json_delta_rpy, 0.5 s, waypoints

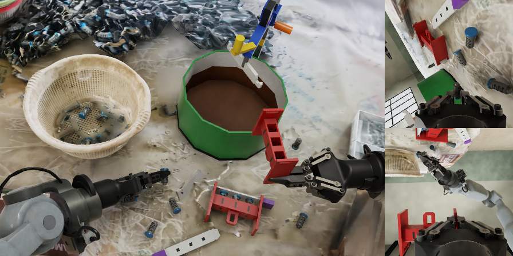R 345 -64 202, -4 100 0, -100 -4 0, 5. L 438 97 46, 46 -81 -36, 28 52 -81, 14. Camera 9 197 851, 55 -17 -82, -9 -99 14

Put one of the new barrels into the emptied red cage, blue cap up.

{"right": {"position": {"x": 0.0, "y": 0.1, "z": 0.0}, "grip": 0.00}, "left": {"position": {"x": 22.4, "y": -19.3, "z": 35.1}, "rotation": {"roll": -3.3, "pitch": -9.4, "yaw": -0.2}, "grip": 0.00}}
